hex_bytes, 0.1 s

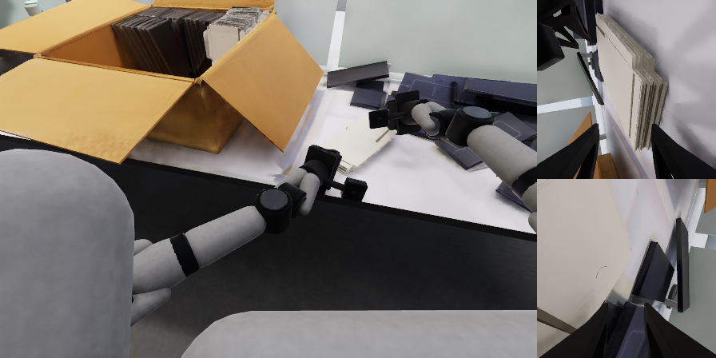R 324 415 650, -23 56 79, -16 -83 54, 28. L 148 431 477, 57 32 76, -20 95 -25, 41. Base. Camera 471, -1 72 70, 100 1 0

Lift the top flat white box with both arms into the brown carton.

8097FE809800800800AFB8038028068008008008B7800800800
